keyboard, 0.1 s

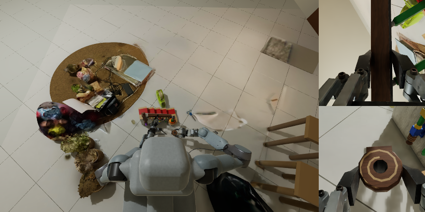R 175 1305 282, -81 58 13, 6 -13 99, 54. L -2 1134 402, 26 26 93, -50 86 -10, 27. Camera 1453, 2 91 41, 100 -2 0

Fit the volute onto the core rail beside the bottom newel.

R> d6 r18 w20 k1 q2 l2 x41 L> x27
